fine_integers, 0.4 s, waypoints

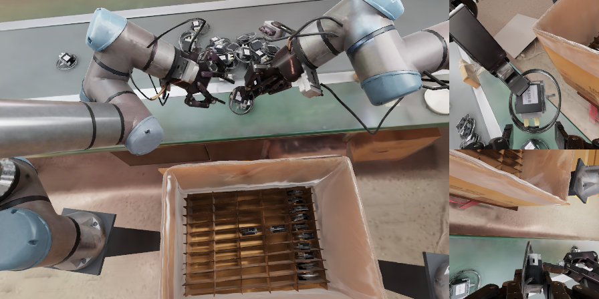R 400 64 235, -12 67 -73, -25 70 67, 27. L 414 125 213, 12 -69 -71, -80 35 -48, 52. Camera 50 52 737, 35 10 -93, 12 -99 -6
39953,6374,23470,4409,-28799,-11389,2683,41394,12547,21316,12910,-23799,10484,5195

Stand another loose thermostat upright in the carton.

25851,8442,28035,11857,-29123,-8007,47,43966,13711,19874,11246,-26578,8597,5159
